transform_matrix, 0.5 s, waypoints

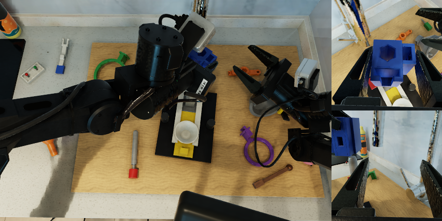R 528 -22 221, 35 90 27, 93 -36 -2, 60. L 476 68 269, 81 -36 -47, -41 -91 0, 46. Camera 194 62 706, 34 10 -93, 27 -96 0
right matrix: -0.076 0.934 0.350 0.528 -0.264 -0.357 0.896 -0.022 0.962 -0.024 0.273 0.221; gripper: 0.060
left matrix: 0.430 -0.408 0.806 0.476 -0.191 -0.913 -0.360 0.068 0.882 0.001 -0.471 0.269; gripper: 0.046

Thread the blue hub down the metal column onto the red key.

right matrix: -0.082 0.933 0.350 0.528 -0.264 -0.359 0.895 -0.023 0.961 -0.019 0.275 0.222
left matrix: 0.431 -0.408 0.804 0.478 -0.193 -0.913 -0.360 0.067 0.881 0.000 -0.473 0.261; gripper: 0.032
